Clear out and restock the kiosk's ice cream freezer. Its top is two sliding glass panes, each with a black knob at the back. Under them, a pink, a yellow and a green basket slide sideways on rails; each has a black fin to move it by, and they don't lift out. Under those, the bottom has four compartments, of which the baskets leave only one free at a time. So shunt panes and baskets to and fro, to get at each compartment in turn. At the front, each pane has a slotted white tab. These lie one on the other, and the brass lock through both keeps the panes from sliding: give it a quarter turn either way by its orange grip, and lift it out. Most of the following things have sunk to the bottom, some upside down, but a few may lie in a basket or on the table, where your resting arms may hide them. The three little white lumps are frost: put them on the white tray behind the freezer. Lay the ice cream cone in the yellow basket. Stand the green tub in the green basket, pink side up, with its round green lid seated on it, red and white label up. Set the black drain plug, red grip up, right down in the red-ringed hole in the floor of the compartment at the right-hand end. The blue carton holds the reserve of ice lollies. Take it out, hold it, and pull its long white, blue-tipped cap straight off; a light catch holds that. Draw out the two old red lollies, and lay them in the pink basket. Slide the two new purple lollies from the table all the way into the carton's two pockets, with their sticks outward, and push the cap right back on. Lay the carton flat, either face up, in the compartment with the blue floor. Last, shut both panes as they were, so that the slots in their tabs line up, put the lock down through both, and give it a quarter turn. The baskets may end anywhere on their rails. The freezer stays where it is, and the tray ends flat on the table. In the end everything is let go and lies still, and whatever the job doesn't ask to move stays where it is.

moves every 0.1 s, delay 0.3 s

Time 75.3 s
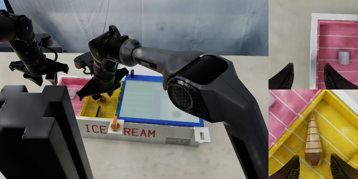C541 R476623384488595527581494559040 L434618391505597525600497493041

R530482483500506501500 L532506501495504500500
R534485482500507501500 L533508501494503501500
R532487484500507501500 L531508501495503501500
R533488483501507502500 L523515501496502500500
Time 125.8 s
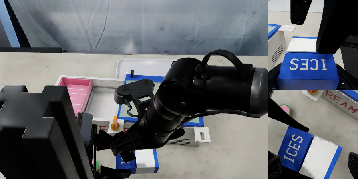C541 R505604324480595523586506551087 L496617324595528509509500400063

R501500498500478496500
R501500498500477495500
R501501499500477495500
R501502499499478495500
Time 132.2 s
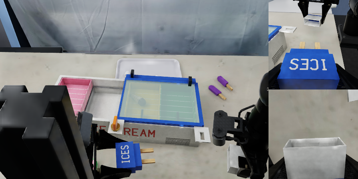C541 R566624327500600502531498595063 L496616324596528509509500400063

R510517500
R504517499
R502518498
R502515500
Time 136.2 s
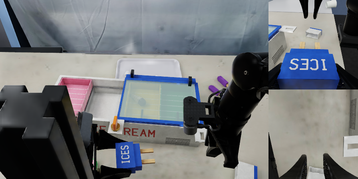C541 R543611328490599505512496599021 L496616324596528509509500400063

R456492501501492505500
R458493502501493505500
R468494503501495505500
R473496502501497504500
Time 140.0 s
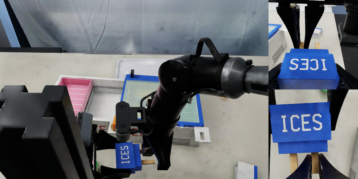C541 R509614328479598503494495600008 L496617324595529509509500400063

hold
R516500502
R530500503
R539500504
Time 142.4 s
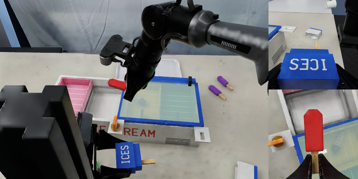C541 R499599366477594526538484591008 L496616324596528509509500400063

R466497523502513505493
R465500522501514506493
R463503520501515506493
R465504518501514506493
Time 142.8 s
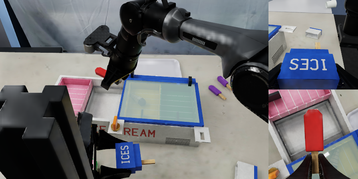C541 R488599374476592531552485584008 L496616324596528509509500400063

R465508517501515506493
R463511516501516507493
R466510513501514506493
R466513511500515507493
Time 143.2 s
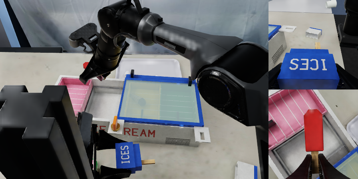C541 R477602381476591535565488575008 L496616324596528509509500400063

R465515510500515507493
R469514509500514507493
R471520507501513506493
R474523505501512505493
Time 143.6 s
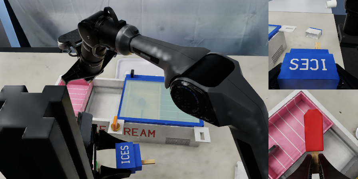C541 R467607385477590538576492565008 L496616324596528509509500400063

R475522505501511505493
R481512504502507505493
R486509505502504504493
R489507506503501503493
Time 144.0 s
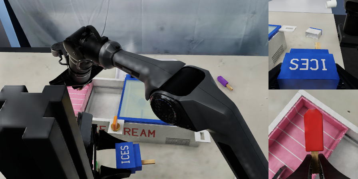C541 R458618387479589540586498551008 L496616324596528509509500400063

R491508506503500502493
R492507506503500502493
R493505505503500502493
R494505504
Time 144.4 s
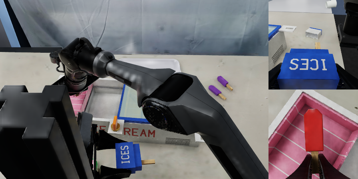C541 R455624388479589540589500546008 L496616324596528509509500400063

R494505503
R495506503
R495506503
R495504503
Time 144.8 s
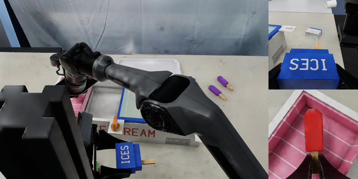C541 R454627389478588541589501546008 L496616324596528509509500400063

R496501502
R496498502
R496497502
R496497501
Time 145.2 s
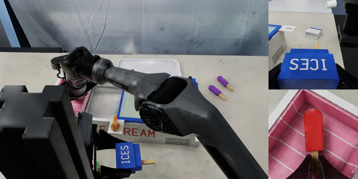C541 R453630389478588541589501546008 L496616324596528509509500400063

R496497501
R497497501
R497498501
R497498500
R498498500
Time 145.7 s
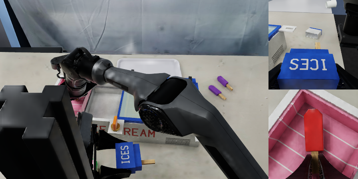C541 R453630390478588542589500546008 L496616324596528509509500400063

R499498500
R499498500
hold
hold
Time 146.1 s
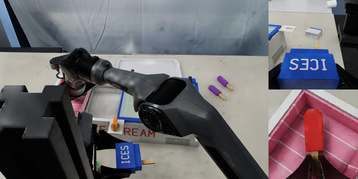C541 R453630390478588543589500546008 L496616324596528509509500400063

hold
hold
R500500500500500500516
R500500500500500500516
R500500500500500500512
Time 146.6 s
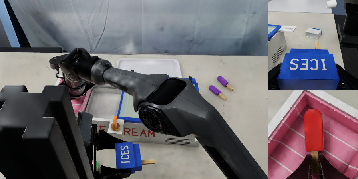C541 R452629390477587543589500546008 L496616324596528509509500400063

hold
hold
hold
R505480497
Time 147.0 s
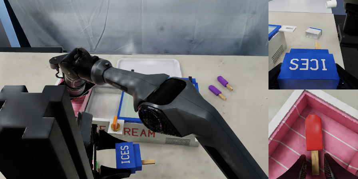C541 R452629390477587543589500546023 L496616324596528509509500400063

R509460494
R517456504501501500507
R522460517502500501507
R525471525503500501500
R530479530502501500500
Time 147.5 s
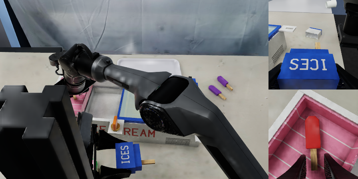C541 R453624389477587543589500546025 L496616324596528509509500400063

R531480531502501500500
R529479529503501500500
R530479529503500500500
R531479528503500500500
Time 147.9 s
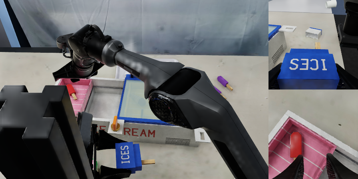C541 R460614397477585547589499546029 L496616324596528509509500400063

R531480527503500500500
R534481526503500500500
R535481525503500500500
R535482524503500500500
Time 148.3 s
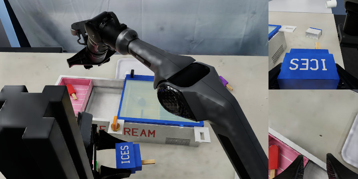C541 R469609407477583551589497545029 L496616324596528509509500400063

R536484523503500499500
R537485523
R537485521503500499500
R539487520502500498500
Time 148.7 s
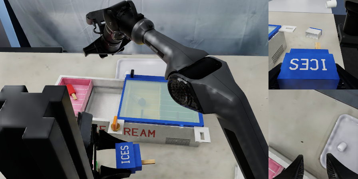C541 R480605415478582554589495545029 L496616324596528509509500400063

R541489518
R540492515501500498500
R542495512500500497500
R544498510499500497500
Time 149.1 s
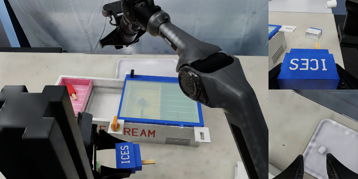C541 R492601422480580556589491544029 L496616324596528509509500400063

R542500510499500497500
R544503508498500497500
R544504506497500497500
R543505504497500497500
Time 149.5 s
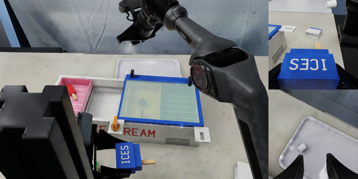C541 R505600426483581556589488544029 L496616324596528509509500400063

R543507501496500497500
R544510498495500497500
R542511497495500497500
R542513494495500497500
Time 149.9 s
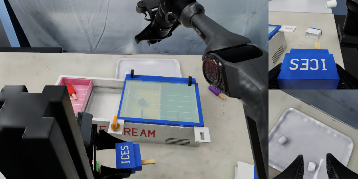C541 R519602429487583554589485544029 L496616324596528509509500400063

R542514492494500497500
R540514492494500498500
R540515490494500498500
R540517488493500499500
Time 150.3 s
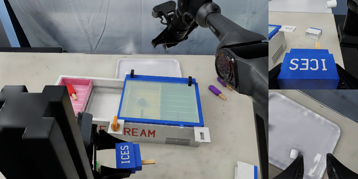C541 R532606428491586549588484544029 L496616324596528509509500400063

R538517487493500499500
R537518485493500499500
R536519483493500500500
R534519483493500500500
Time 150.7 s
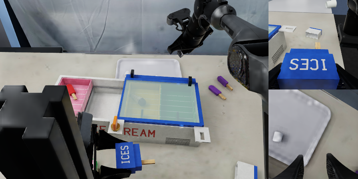C541 R545611425494590543588484545029 L496616324596528509509500400063

R534519482493500501500
R534520481493500501500
R533520481493500501500
R532520479493500501500
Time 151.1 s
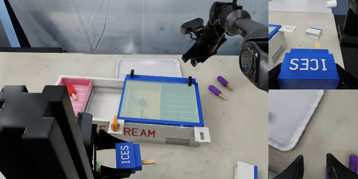C541 R557618420495593536588487546029 L496616324596528509509500400063

R531520478493501502500
R528519479493501502500
R520513484495500502500
R516511486496500502500
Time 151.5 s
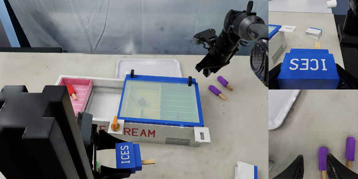C541 R567625414496596528588490547029 L496616324596528509509500400063

R513511486496500503500
R512511486496500503500
R511510487497500503500
R509509488497501502500
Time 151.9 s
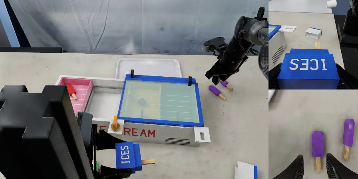C541 R574629409495597523588493547029 L496616324596528509509500400063

R508507490497501502500
R507506491498501502500
R507506491
R506506491498500502500
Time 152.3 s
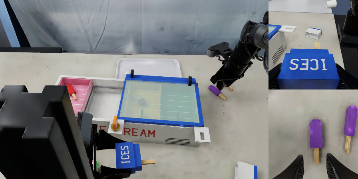C541 R578632406494598520588496548029 L496616324596528509509500400063

R506505492498500502500
R504503494
R502502494
R500502495498501502500
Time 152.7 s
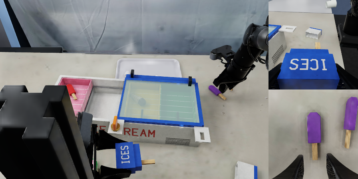C541 R580633404494598518588497548029 L496616324596528509509500400063

R499502495498501502500
R499502495498501503500
R500502495498501503500
R500502495
R500502496
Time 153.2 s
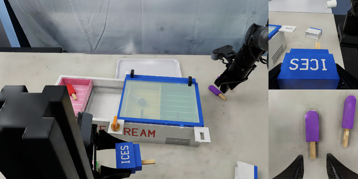C541 R580633404494598519588497548029 L496616324596528509509500400063

R499502496
R499502498
hold
hold
